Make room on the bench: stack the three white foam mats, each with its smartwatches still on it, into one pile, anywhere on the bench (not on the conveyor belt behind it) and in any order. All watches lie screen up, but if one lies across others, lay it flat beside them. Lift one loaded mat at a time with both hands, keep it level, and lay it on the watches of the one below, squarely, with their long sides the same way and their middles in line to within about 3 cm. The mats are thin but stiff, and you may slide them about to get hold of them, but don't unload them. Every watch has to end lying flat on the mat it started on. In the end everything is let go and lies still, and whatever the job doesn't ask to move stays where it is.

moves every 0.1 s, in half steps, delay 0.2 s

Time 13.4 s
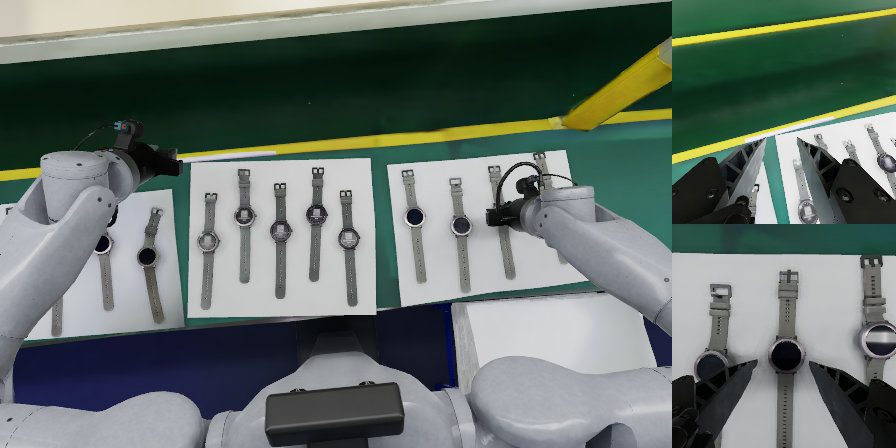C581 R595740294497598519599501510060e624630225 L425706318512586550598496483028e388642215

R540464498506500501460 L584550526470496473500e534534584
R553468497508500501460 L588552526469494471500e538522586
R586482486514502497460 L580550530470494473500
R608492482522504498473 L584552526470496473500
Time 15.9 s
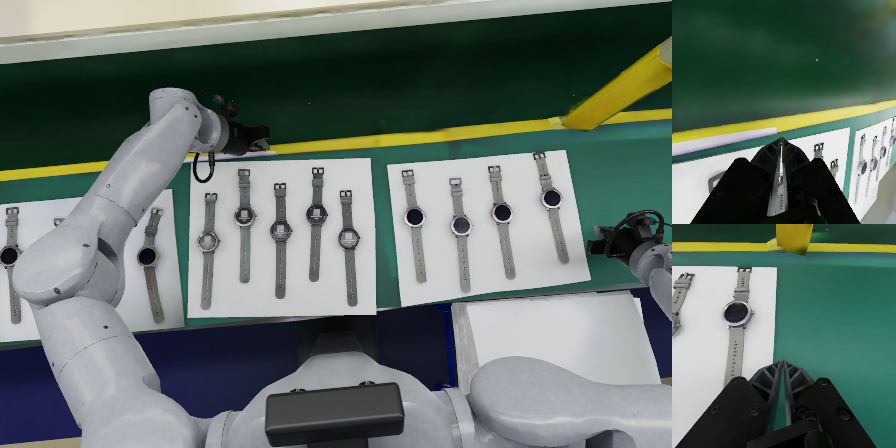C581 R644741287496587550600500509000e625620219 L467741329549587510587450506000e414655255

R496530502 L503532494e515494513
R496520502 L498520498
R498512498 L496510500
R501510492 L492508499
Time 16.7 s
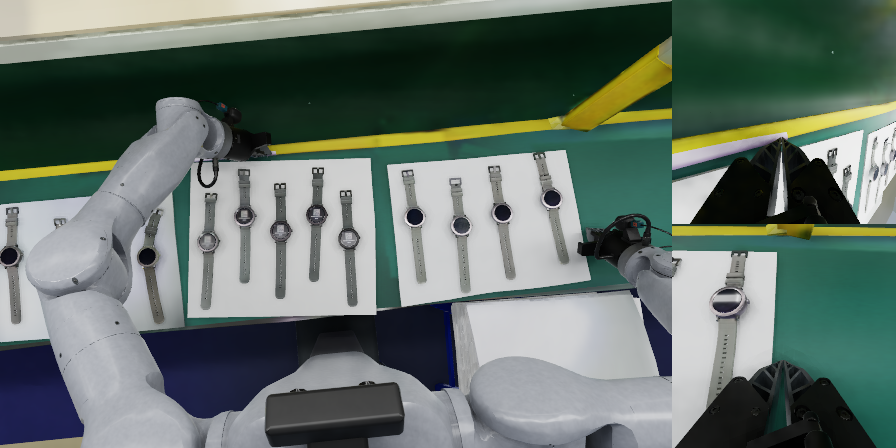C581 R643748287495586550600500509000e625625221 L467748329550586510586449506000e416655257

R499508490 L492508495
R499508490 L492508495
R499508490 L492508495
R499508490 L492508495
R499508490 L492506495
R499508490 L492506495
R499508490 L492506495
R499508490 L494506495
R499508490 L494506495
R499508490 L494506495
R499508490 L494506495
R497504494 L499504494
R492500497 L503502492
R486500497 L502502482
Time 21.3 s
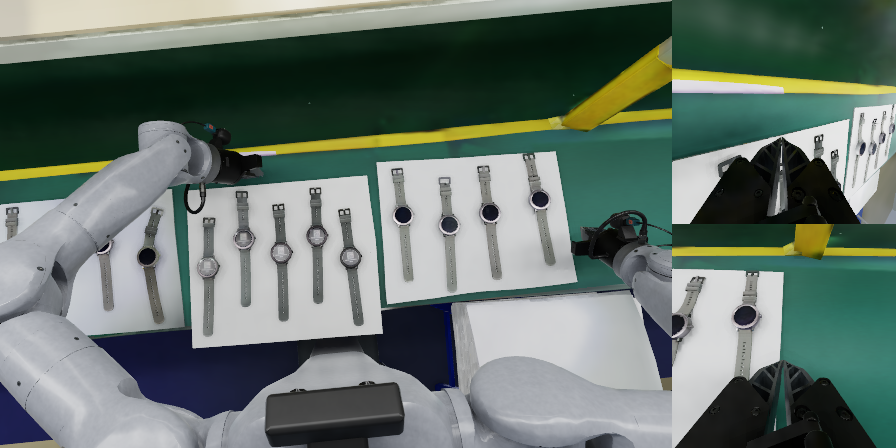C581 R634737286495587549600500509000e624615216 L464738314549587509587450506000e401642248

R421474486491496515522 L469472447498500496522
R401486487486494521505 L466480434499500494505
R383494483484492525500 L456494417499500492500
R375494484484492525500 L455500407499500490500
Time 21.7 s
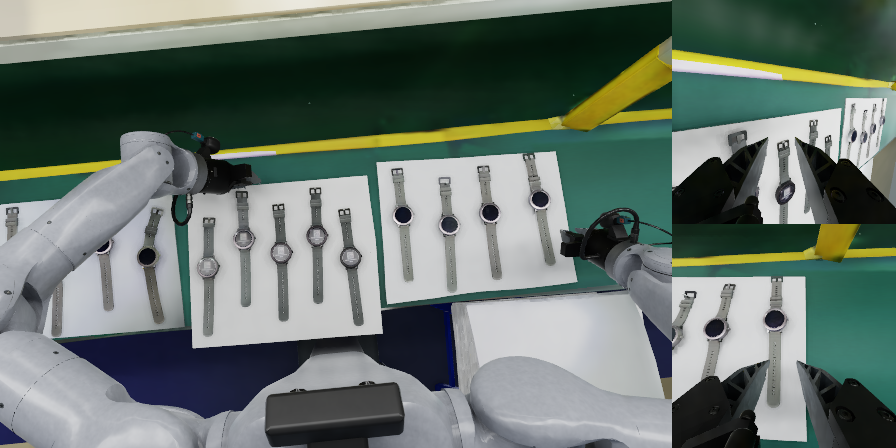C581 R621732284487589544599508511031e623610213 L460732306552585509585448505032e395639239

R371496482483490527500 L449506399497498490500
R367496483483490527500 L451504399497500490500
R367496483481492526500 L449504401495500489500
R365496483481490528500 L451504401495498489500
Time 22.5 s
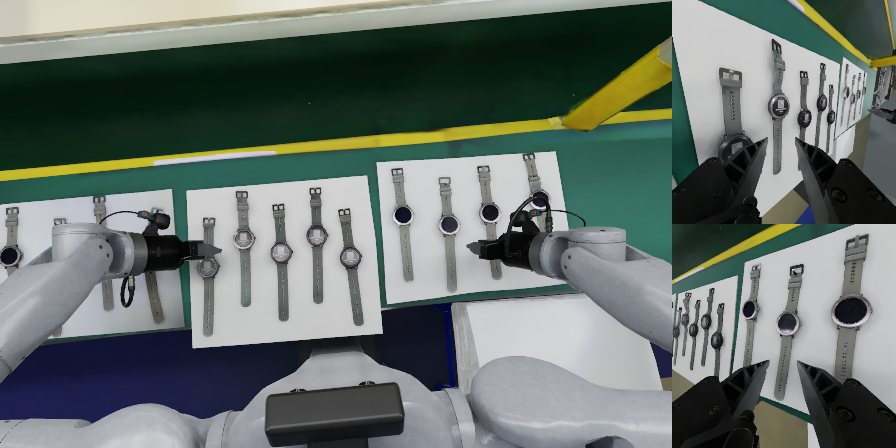C581 R570730275451586516587547515031e625617217 L441731268565576508575435504032e385631207

R386502435484492519500 L449504403497498492500
R398506414485494515500 L449504401497498492500
R418510392483498508500 L451510407497498492500
R435512385486498503500 L454516411497498492500
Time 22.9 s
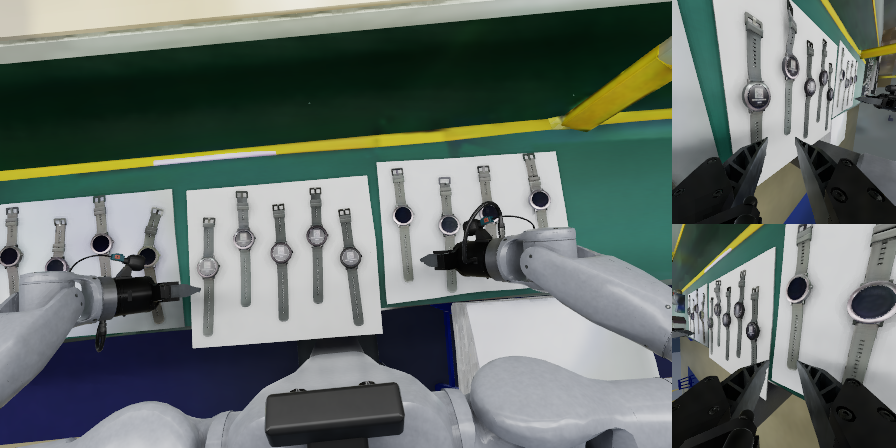C581 R547730266439579504579560512031e625625222 L432731249571570507570429504032e386627195

R450514393488498503500 L461530426496498496500
R459516408490500503500 L468542437496498498500
R472530431492500501500 L480540452
R479540450494500501500 L485538462
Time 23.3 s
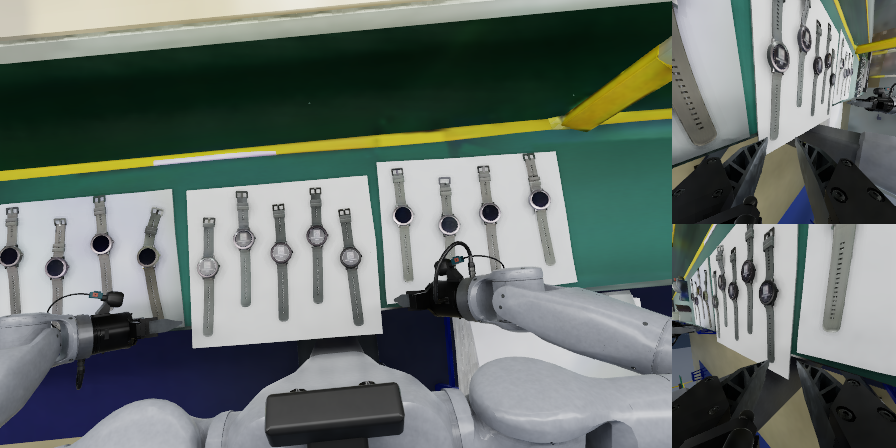C581 R535733246438578498578562508031e625628222 L424734233575566508566425505032e386625191

R491538473 L492528479
R496528484 L495518485
R499514492 L499508492
R499506494 L499504494
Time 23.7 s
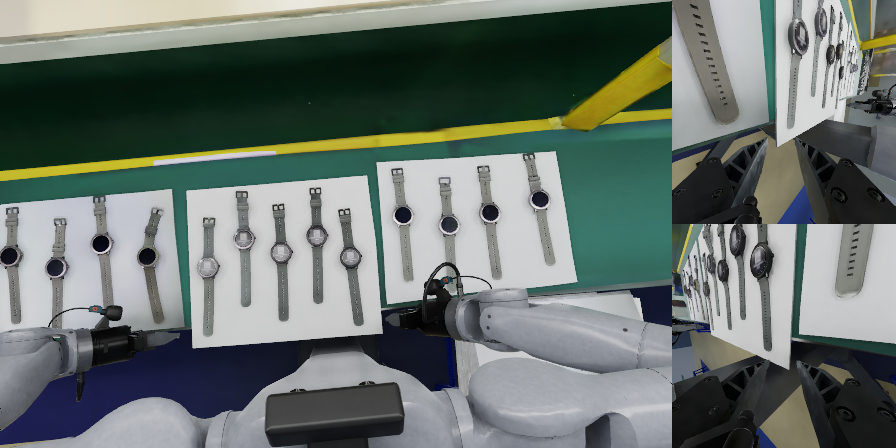C581 R532739238438578496578563507031e624633224 L421741228575566508566425506032e386627195

R498502496 L500502496
R498502498 L500502496
R498502498 L500502496
R498502496
R498502496
hold
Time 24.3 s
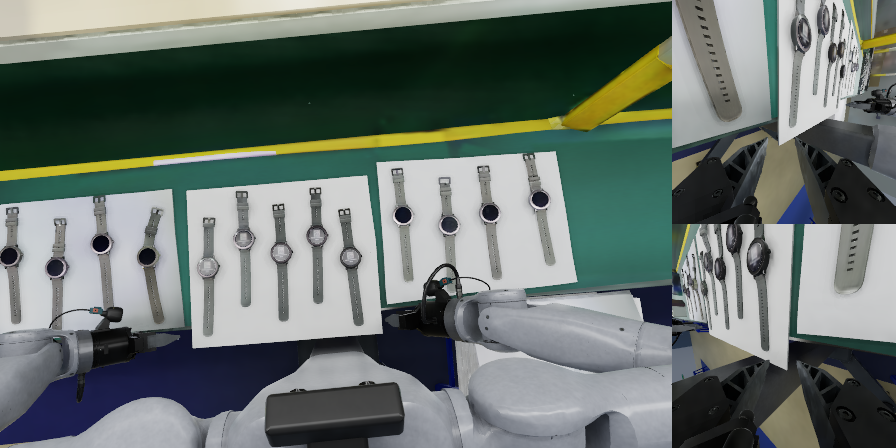C581 R532740237437578496578563506031e624634224 L421741227575566507565425506032e386628196

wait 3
R494508499 L508506501
R488514499 L514512501
R480522496500500504500 L526520500
R474528494 L532526501
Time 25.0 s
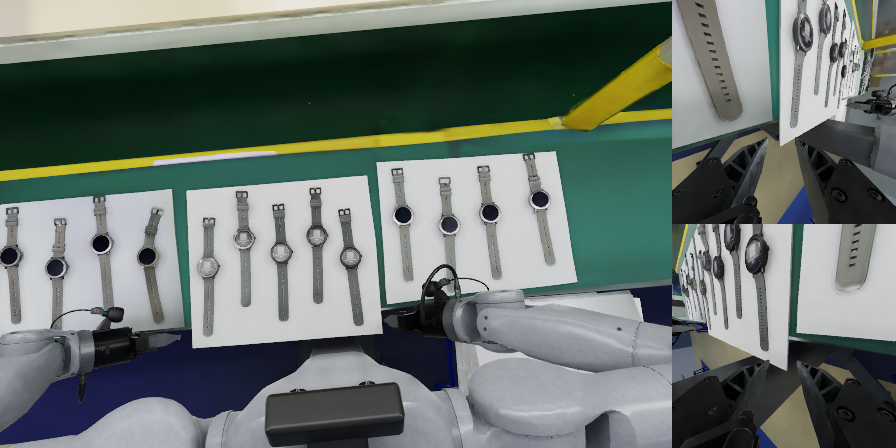C581 R531741237437578496578563506031e624636225 L421742227575566508566425506032e386628196

R474528494 L532524499
R476524496 L528520499
R482518498 L522514500
R486514499 L518510500
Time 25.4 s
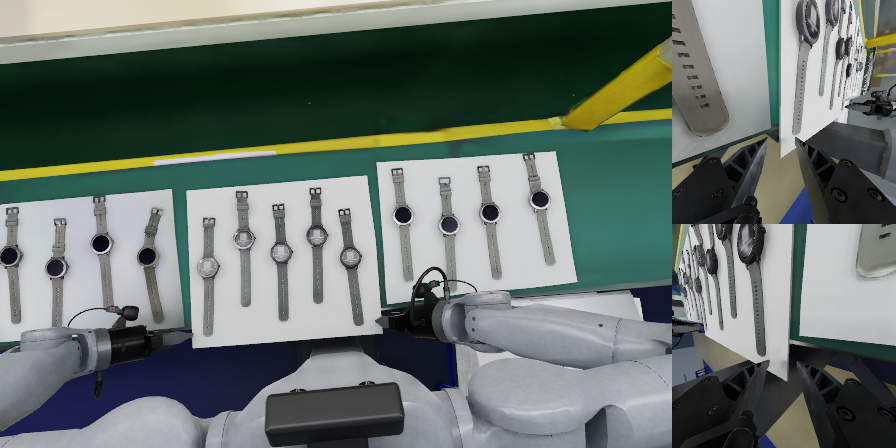C581 R527747236436577496577564506031e622642227 L427747227575566508566425506032e385631200

R492506499500500500468 L510506499500500498468
R498502500500500500468 L506502499498500498468
R500500500500500500483 L500500498498500500482
R502500500500500500484 L500500500500502500488
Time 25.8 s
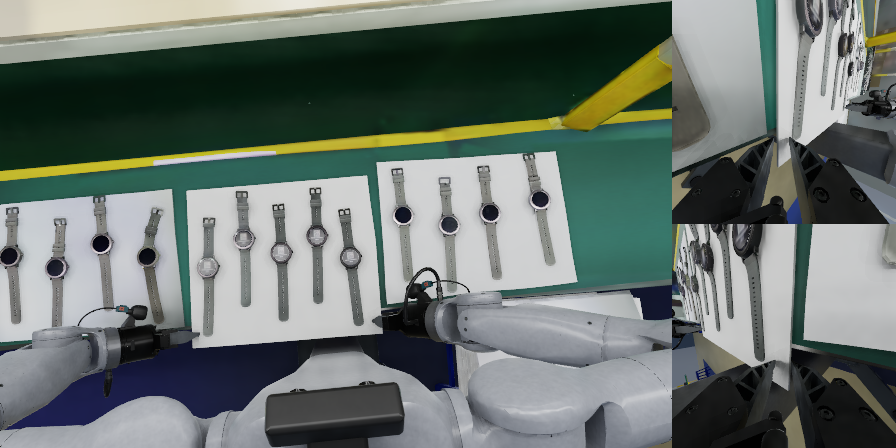C581 R524749236436577496576564506017e621646227 L430749227575565508565424506015e385632202

R502502500500500500484 L500500500500502502488
R502502500500500500484 L500500500500502502488
hold
hold
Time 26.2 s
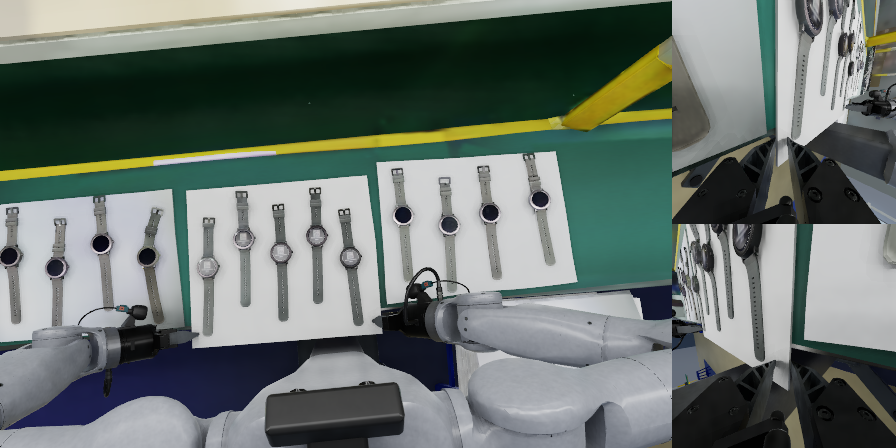C581 R524749236436576495576565506016e621646227 L430749227575566507565424506013e385632202

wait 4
R502496500 L500496500
R500492502 L500492502
R499480506502500500490 L501480506502498498490
R497470510504500500490 L501470512506498499490
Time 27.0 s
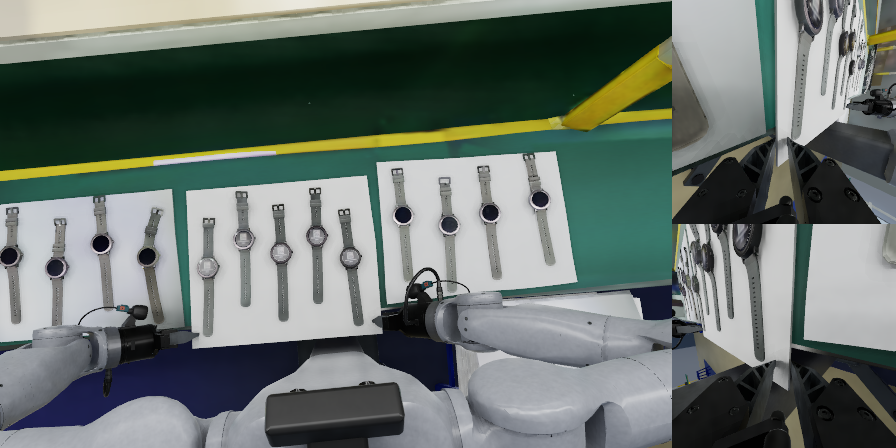C581 R524749236436576495576564506016e621645227 L430749227575566506566425506013e385632201

R497464514 L500464516506498499490
R496460516506500501490 L502462520506498499490
R496466518506500501490 L502468520506498499490
R495472514 L502472518
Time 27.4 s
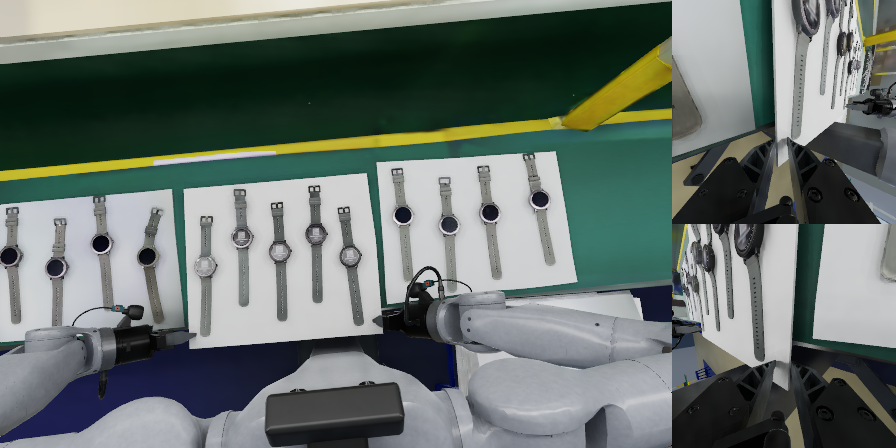C581 R524744237436577496577564507016e622642227 L429744228575566508566425505013e385629197

R495478510 L503480514
R495484508 L503486512
R495488506 L503490508
R496492504 L503492506
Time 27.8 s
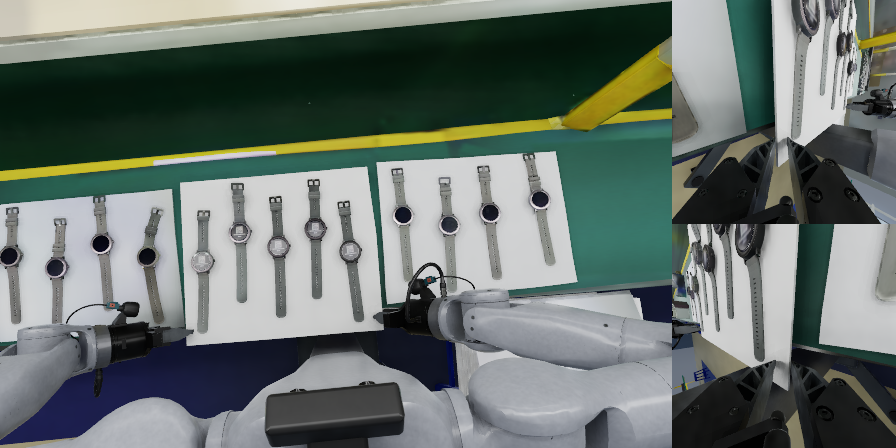C581 R524740239436577498577564508016e623639226 L429740230574566509566425504013e386626194

R496492504 L503494506
R496494504 L503496506
R496494504 L503496506
R496494502 L504496504
R496496502 L504496504
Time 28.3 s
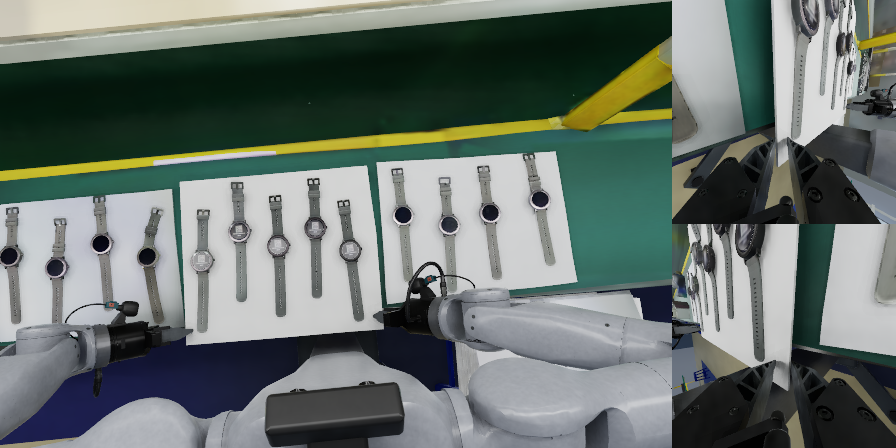C581 R524739239436577498577564508016e623639226 L429739230574566509566425504013e386626193

R496496500 L504498502
R496498500 L504498502
R496498498
R496498498
R496498498
R496498498
R496498498
R496498498
R496498498
R496498498
R504496500502500502490 L510498503
R512496503 L518496506
R531496509 L537494512502502500490
R547494513 L553494517
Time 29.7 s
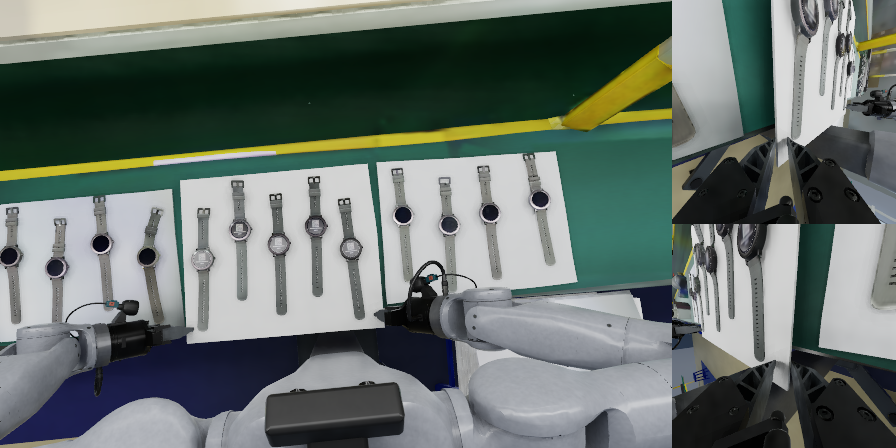C581 R525739240436577499576564509016e623637226 L430739231575566510566425504013e386626193

R568494523 L574490523
R584492526 L590488525
R604494528 L610486525
R614496527 L620488523
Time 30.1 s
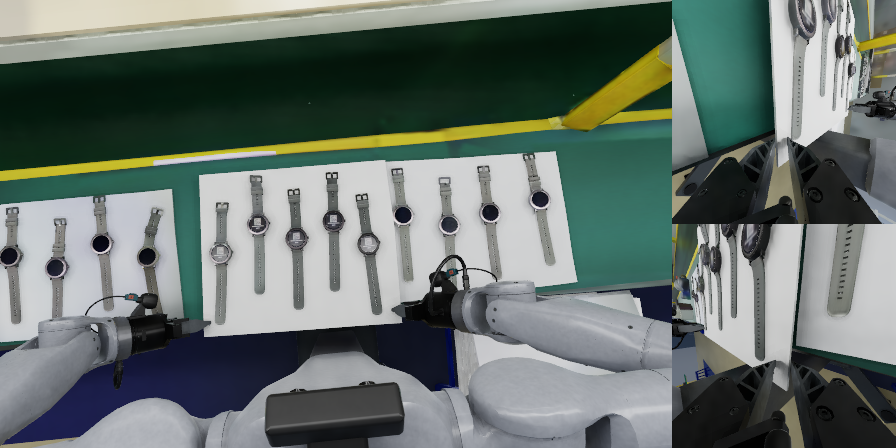C581 R536737243435576498576565509016e625630223 L441738235574567510567426504013e386627194

R618500523 L625490520
R619500519 L625492514
R617502517 L626492508
R617502515 L626494504
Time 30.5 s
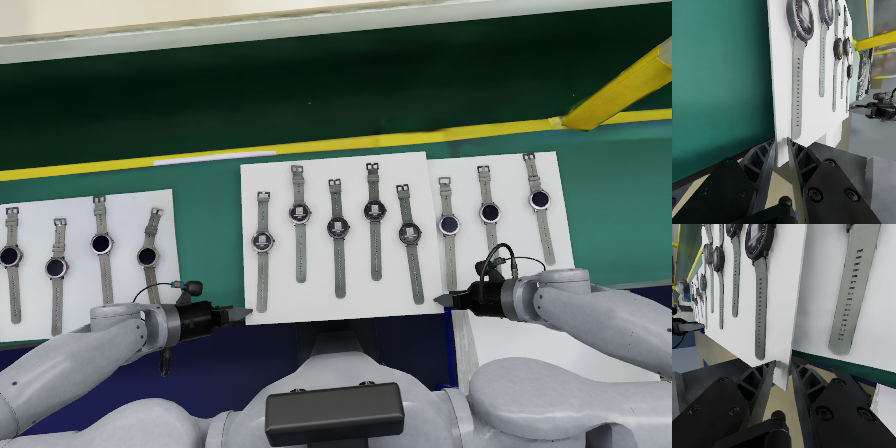C581 R558736248435576499576565509016e625620219 L463737241573567511567426503013e385631201

R617502515 L626494504
R617504513 L626494502500504496490
R617504515 L626494504500506496490e529570571
R615506513 L622496504500506498490e540576566
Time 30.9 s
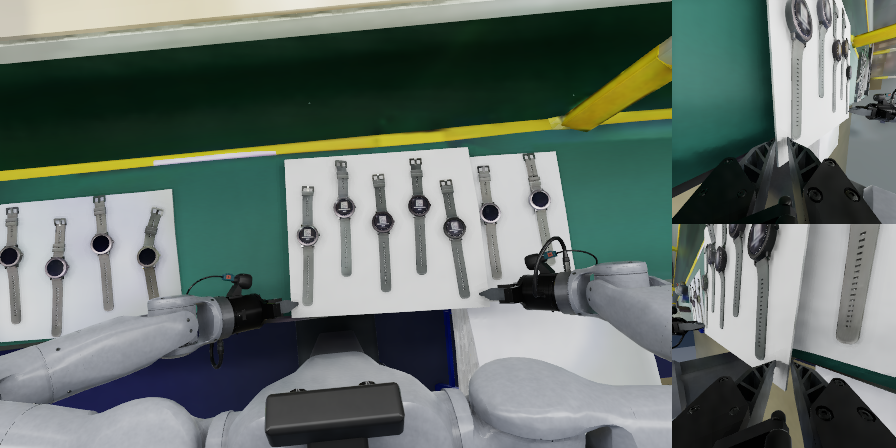C581 R582736251435576499576565509016e625618218 L487737244573567512567426504013e387640215

R613506515 L622496506
R611506515 L622494504
R601506516 L610496506
R591508515502502500490 L600496505
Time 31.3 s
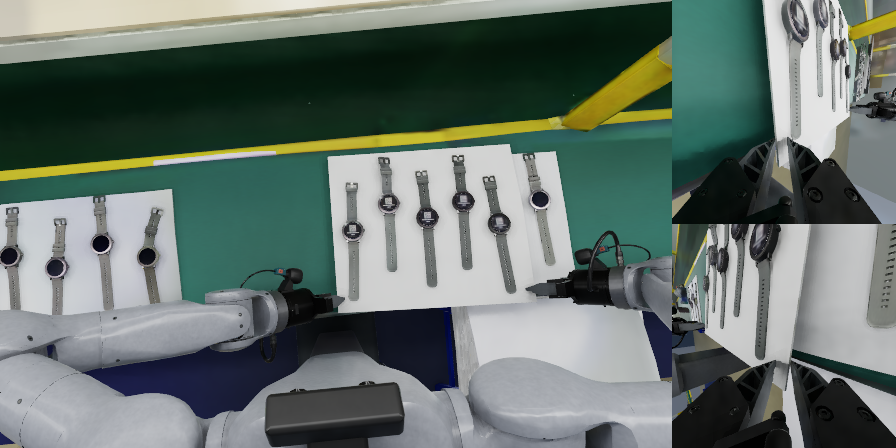C581 R606736254435576498576565509016e625622220 L511737247573567511567426503013e396654229

R573512511 L584502506
R562516508 L572504503
R546528506 L554518503e543542510
R531538507 L542530502e538538502
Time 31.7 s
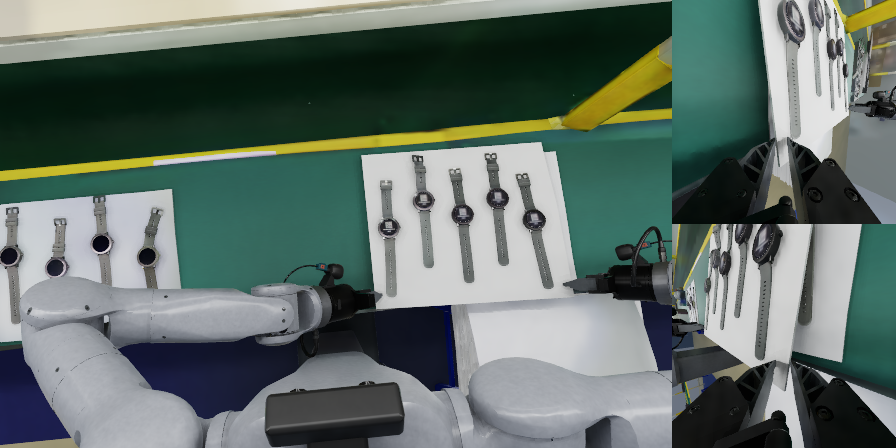C581 R624736256435576500576564509016e624631224 L529737248574567510567426502013e407665240

R514542503 L526536500
R504540500 L516534500
R496530496 L508524499
R492522495 L504516496
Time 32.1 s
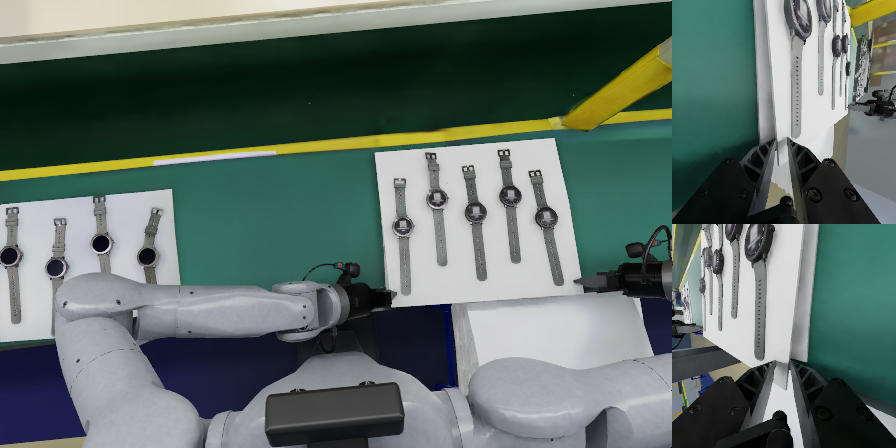C581 R631741258436577501577564509015e622641227 L536742249574566510566425502013e414671241

R492512495498500502514 L502508496500502498514
R492506495498500502513 L502502496500502498512
R492504495498498502510 L500502496500500500509
R498504496 L496508498
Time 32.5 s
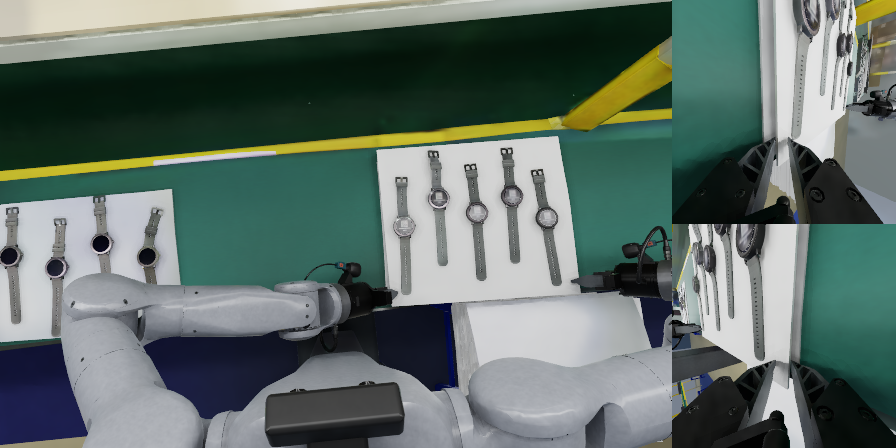C581 R631745258436577500576564509021e621646229 L537745250575565510565424502018e415672241

R500506496 L496508498
R500504496 L496508498
R498504496 L498506498
R496502496 L498504498
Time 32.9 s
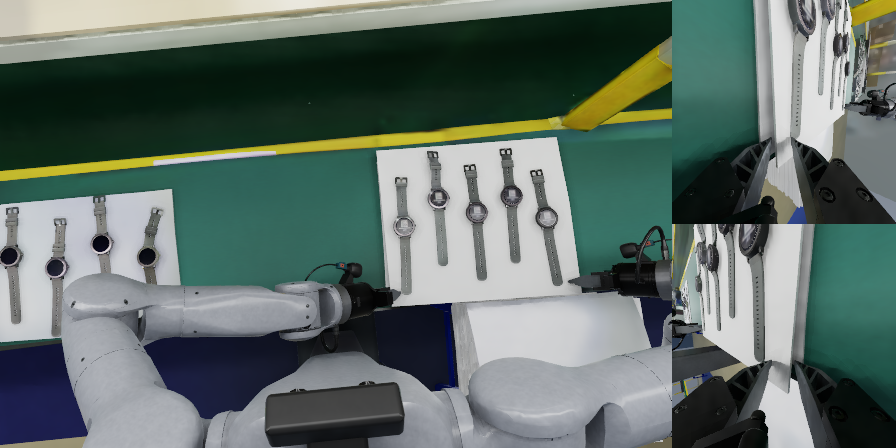C581 R630745258435576500576565509026e621646229 L537745249576565510565424502023e415672241

R496502496 L498504498
R498502496 L498504498
R498502496
R500502496
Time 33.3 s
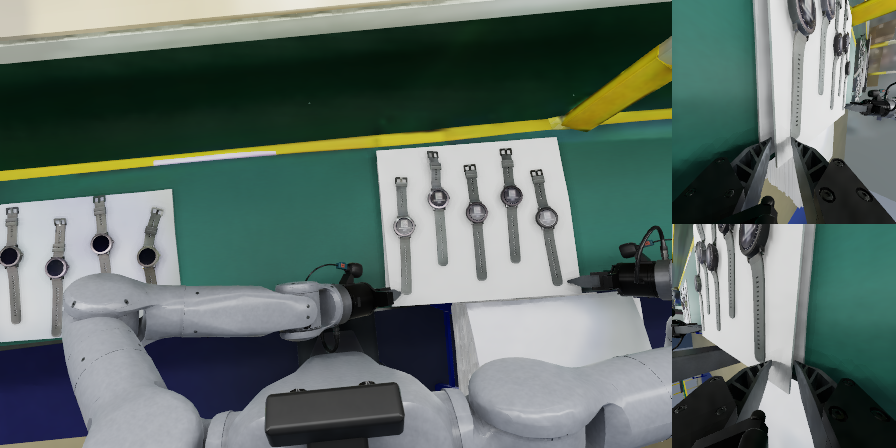C581 R630745258435576500576564509026e621645229 L537745249575565510565424502023e415672241

R500502496
R500502496
R500502496
R500502496
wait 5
R506494497501500494500 L488494497
R514486497501500488500 L480486496
R522462498500502482500 L476464500499500514500
R528442503502502476500 L478446502498500526500
R519414512506502478500 L487424511500500522500
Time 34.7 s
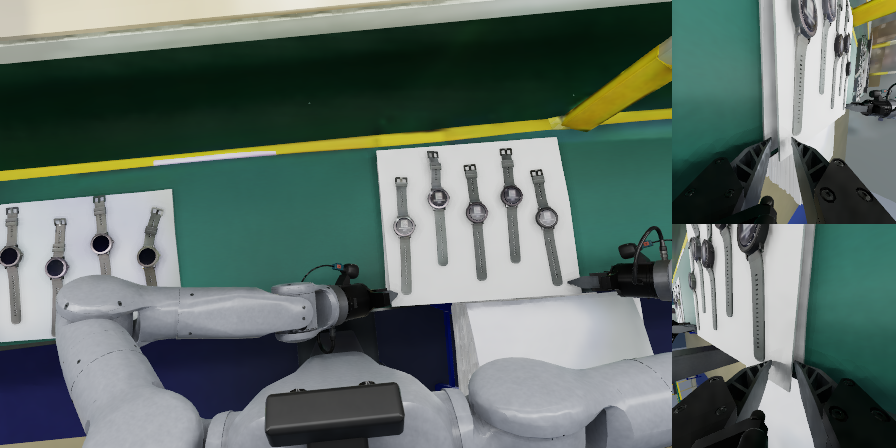C581 R631745257440580499579560509026e623639227 L534744248573568510568427503023e414671241

R505398513504502480500 L487422515500500520500
R485408509503502488507 L489436515501500510500
R467422507504500496507 L489452513
R445452503502500502500 L460472518501500506477
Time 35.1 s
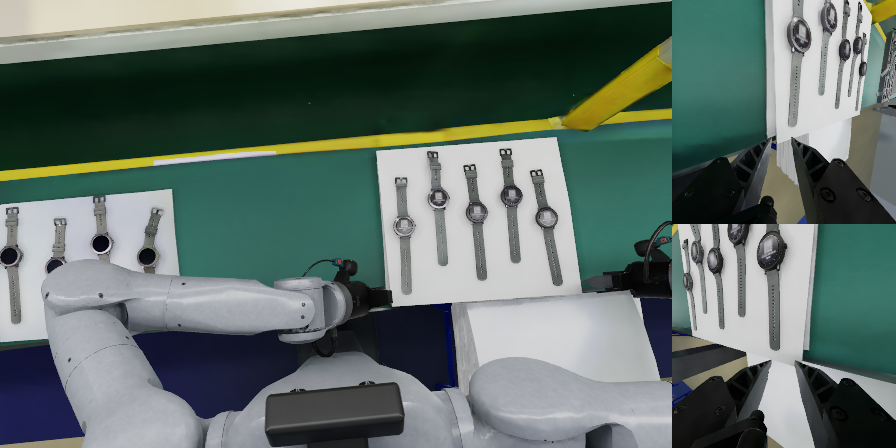C581 R632730257452588500587548508028e625620219 L529732249559580508580440504023e412665246

R429470505 L441476525501498510477
R403482503502498504500 L414482538501498514490e447460467
R387484501501498506500 L392492542500498520500e442452458
R380486499499498508500 L379496551500496524500
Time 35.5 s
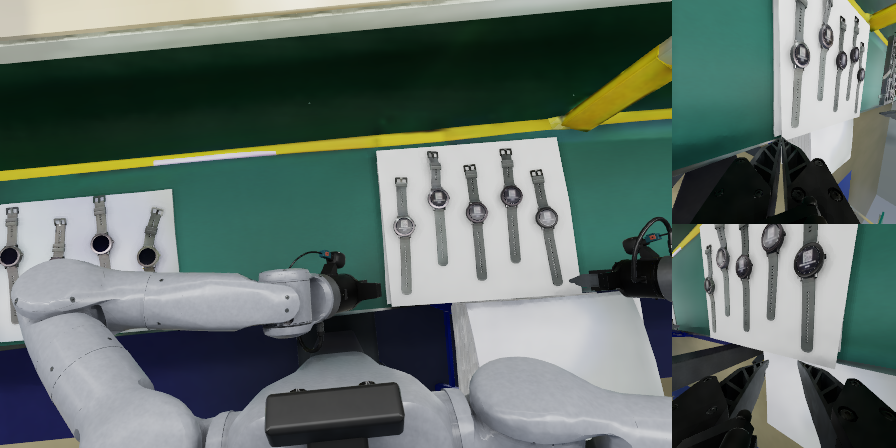C581 R618723257451587500587549508033e623609214 L520726253555583508583445504000e407659244

R380486499499498506500 L375494550500496526500
R377486500501498506500 L372494556502496526500
R377486500501496508500 L372496554502498524500
R377488500499496508500 L370496554502496526500
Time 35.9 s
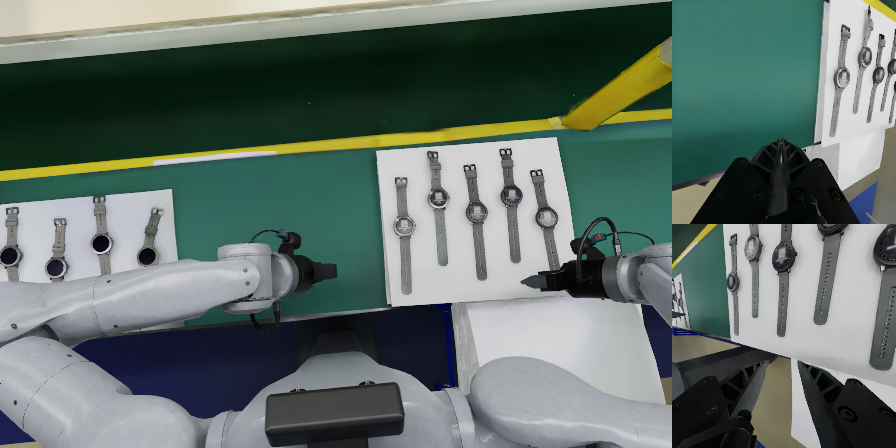C581 R593722257448585499585552508033e622605211 L495726261539592506592461506000e396648236

R375488502499498506500 L371496552500494526500
R371488502501498508500 L372494552500496526500e481478464
R369488500501496510500 L370496554502496526500e487484469
R371490502499496508500 L375498548500496524500
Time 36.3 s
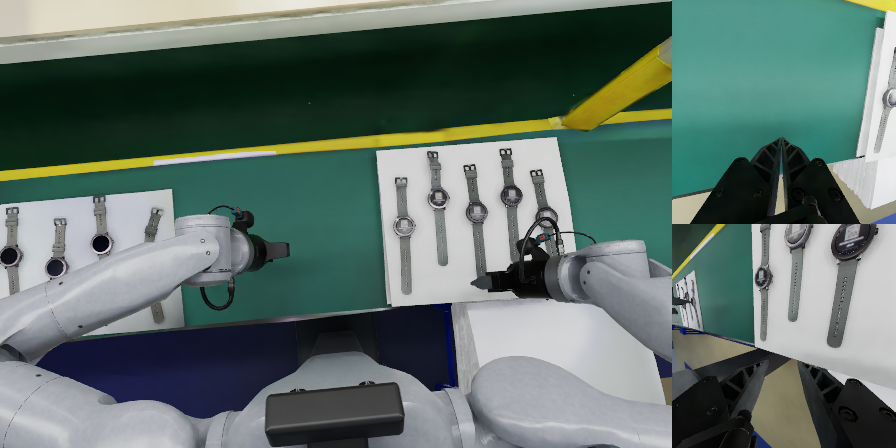C581 R568721256445583497583555508033e623608211 L468726270520598505598480507000e390640229

R369488502501496508500 L373496548500496526500
R367488501501496510500 L373494550500496526500
R367488499499496510500 L373496550500496524500
R367488501501496510500 L373496550500496526500
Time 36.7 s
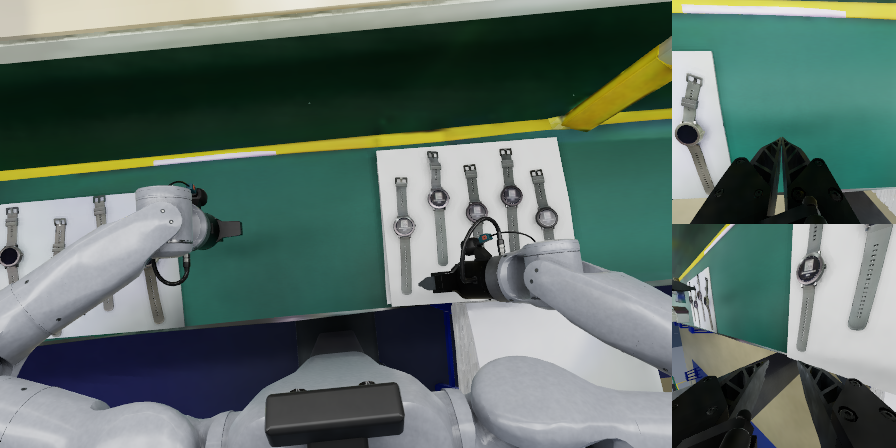C581 R543720255442581495581559508033e624618217 L441727279500600504600499508000e388637224

R365486499501496510500 L373496548500496526500
R363486499499496510500 L375496548500498526500
R363486499501496512500 L375498546500498526500
R363486499501496512500 L377498547500498524500
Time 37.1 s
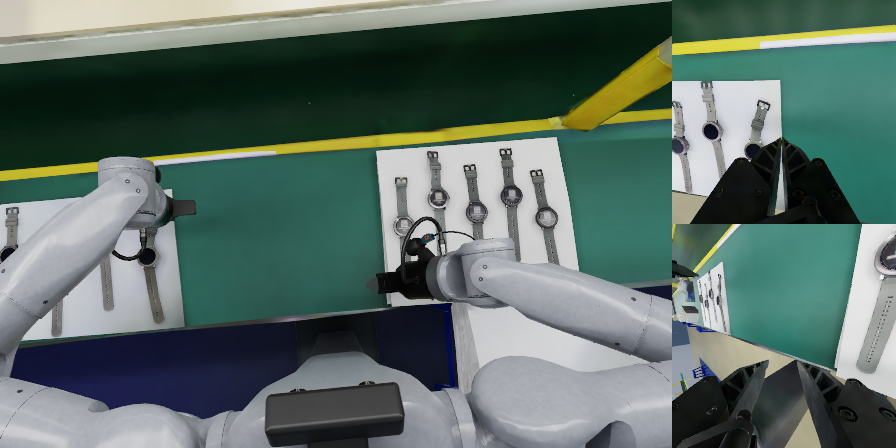C581 R518719254439579494578562509033e622637229 L414726289481598503598519509000e388636225

R365488499499496510500 L377498545498496524500
R365488499499496510500 L377502545498496526500
R368488497499496510500 L381504545498498524500
R382500497499498508500 L398526537498498518500
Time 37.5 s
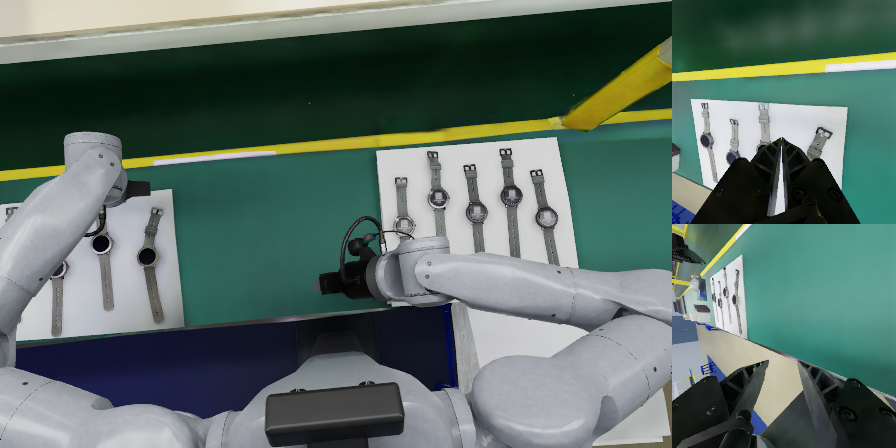C581 R492718254435576492575566510033e610659243 L387726298462593501592537510000e390637229

R394512498499498508500 L411546530499498514500
R422526501 L438558516497498508500
R444536501 L461560510e526514543
R468530501 L479546508e521504534
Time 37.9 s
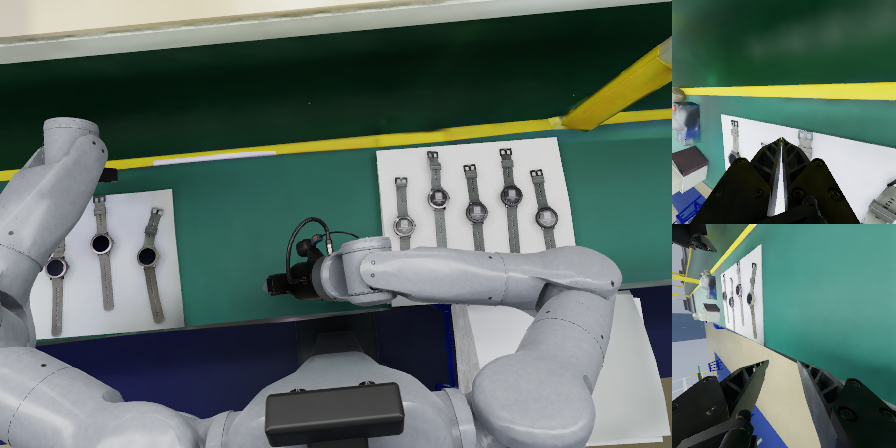C581 R469720253432572491572569511033e593673252 L366732306451587501587549511000e394640236

R482522502 L483522506
R493512505 L495508508
R500506504 L502502504
R501500506
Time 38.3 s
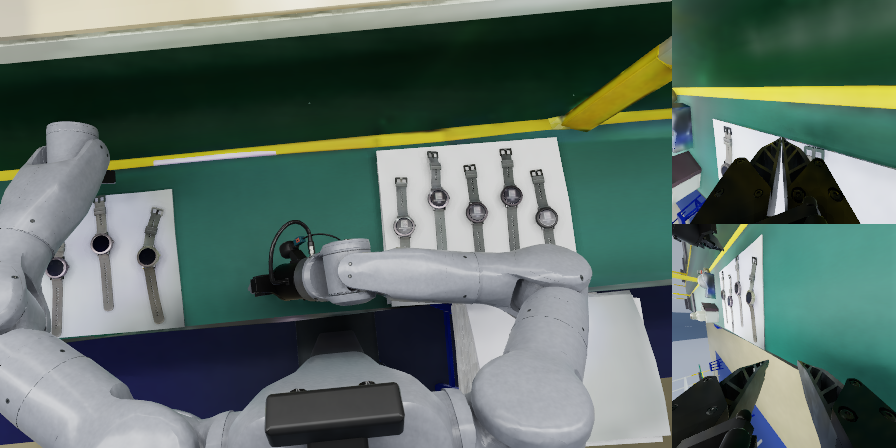C581 R463725253431572490571570511033e586677253 L361740307450587499586549511000e397642242

R501500506
R501500506
R501502506
R502502504
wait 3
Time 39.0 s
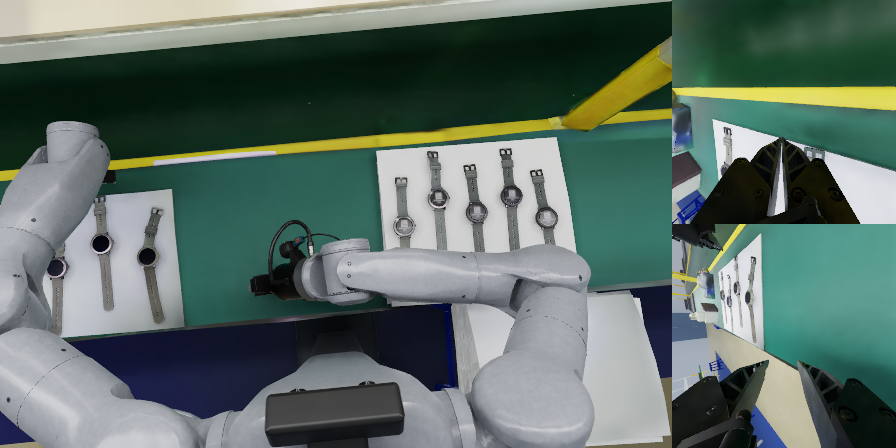C581 R463725253431572490571570511033e586677253 L361740307450587499586550511000e397642242

L500508500
L498516500
L494528497
L492538499
L494530497e516506522
L496518496e512498517
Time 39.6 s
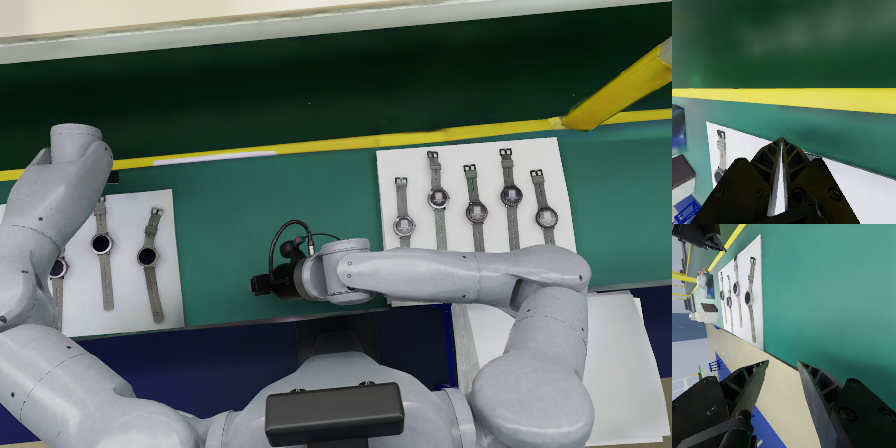C581 R463725253431572490571569510033e586677253 L361744308451587500587549511000e399644244

L498506500
L504506500
L506508501
L506508499
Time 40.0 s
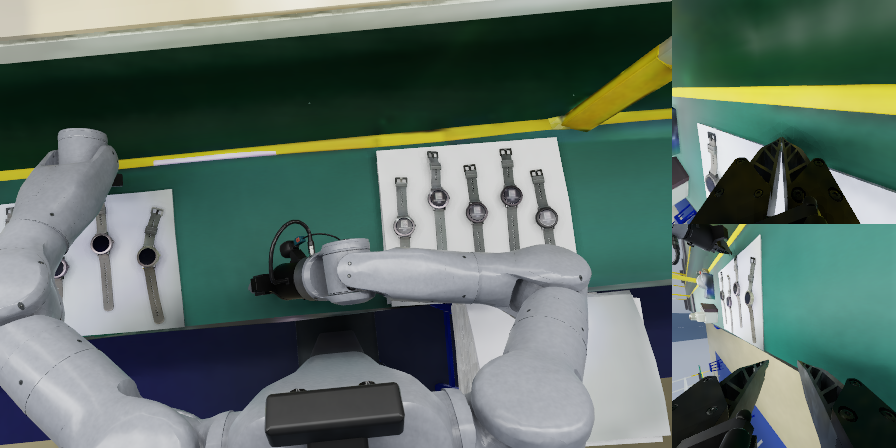C581 R463725253431572490571569510033e586677253 L362748308451587500586549511000e401645246

L504506498
L504506496e503494506
L504506496e503494506
L504506496
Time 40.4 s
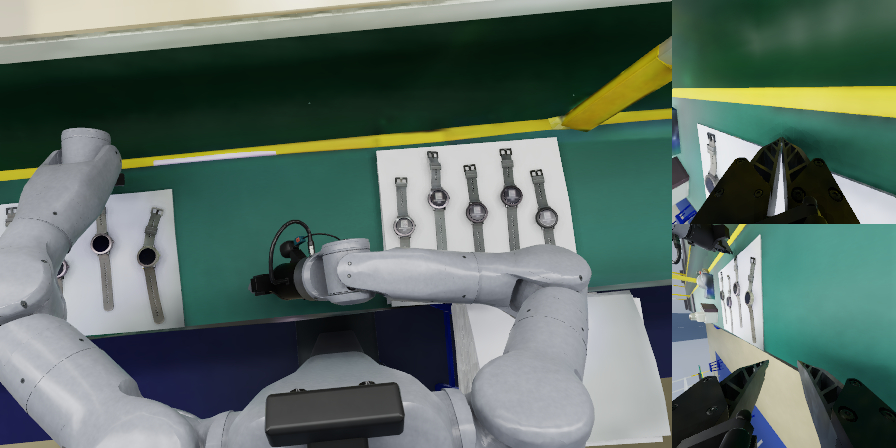C581 R463725253431572490571569510033e586677253 L362748308450586500586550511000e401645247

L504506496
L504506496
L504506496
L504506496
L504506496
L504506496
L504506496
L504506496
L504506496
R488502495 L501502494
R477506488 L497500490
R453512467 L500500482
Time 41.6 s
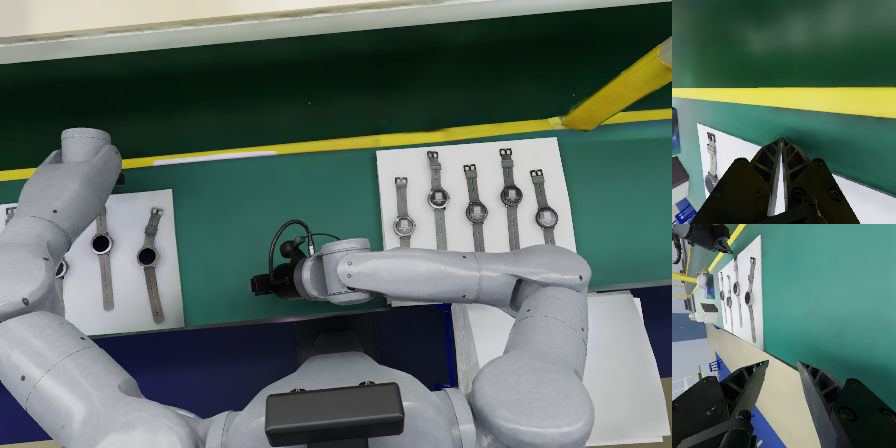C581 R463725253431572491571569510033e585678253 L362748308450586500586550511000e401644247

R434518452 L500500474
R421518442 L504500462
R417518440 L507500452e477478472
R417518440 L507500450e477478472
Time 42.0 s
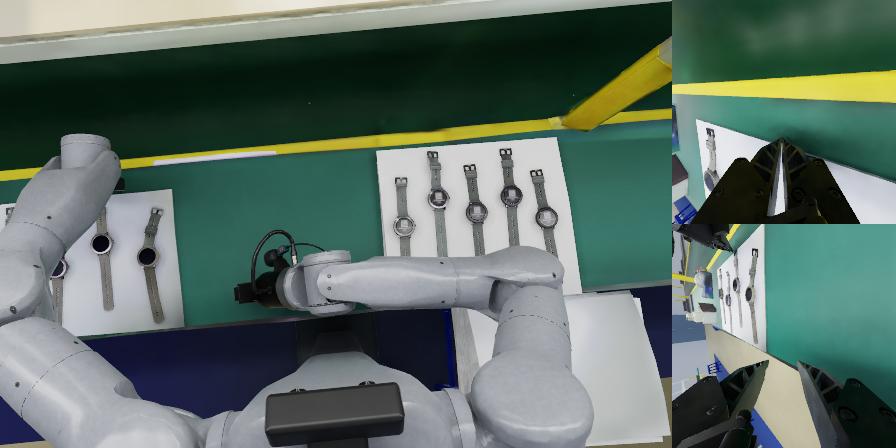C581 R454728249431572492572569510033e576682253 L362748304450587500586550511000e399642244

R418518438 L505500450
R425522439 L503500464
R431524439 L502500476
R443526442 L499490494
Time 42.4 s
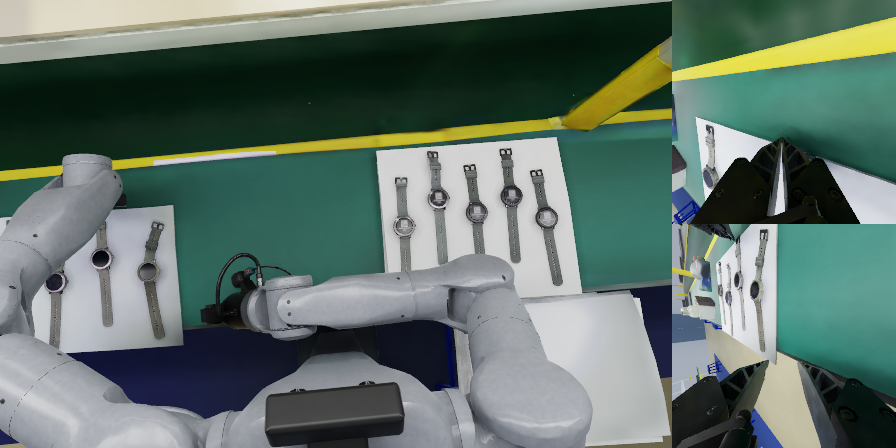C581 R438733239431572492571569511033e561688250 L364748296450587500586550511000e395639239

R451526445 L498480504
R468520459 L497464508
R479512470 L497452506
R489504485 L497462506
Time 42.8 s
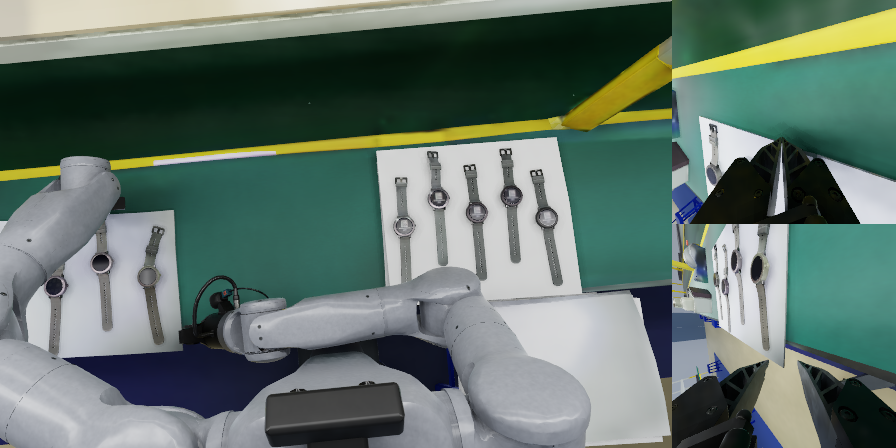C581 R428739229431572491571569511033e551691245 L364746295450587499586550510000e393637237

R495500489 L498474504e498478500
R499500494 L500488500e500484504
R498500496 L498494504
R498500496 L500500502
